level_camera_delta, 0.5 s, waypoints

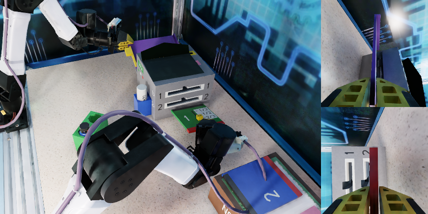R 162 584 564, 15 24 96, 6 97 -25, 8. L -101 541 972, 99 13 1, 13 -93 -35, 5. Camera 658, 2 67 74, 100 -3 0

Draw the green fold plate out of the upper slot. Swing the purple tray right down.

R460445472503502496492 L498507499495502499495
